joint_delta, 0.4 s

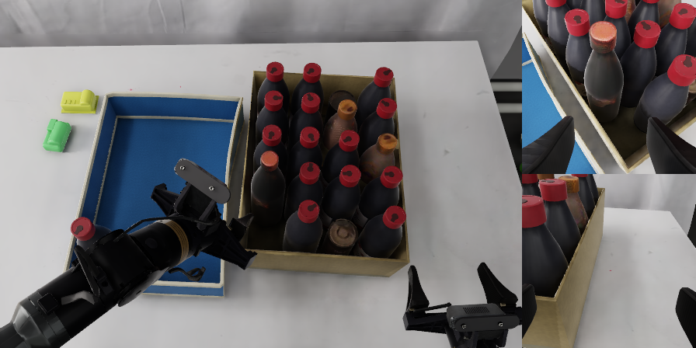R joints 4 2 1 -5 19 4, 180 -294 166, 97 2 -26, 2 -100 2, 100. L joints -45 74 -54 8 27 -13, 263 34 237, 57 -48 -67, -64 -77 1, 53. Camera -3 0 865, 46 -2 -89, -2 -100 1

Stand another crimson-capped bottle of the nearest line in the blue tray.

L461595422436495590501
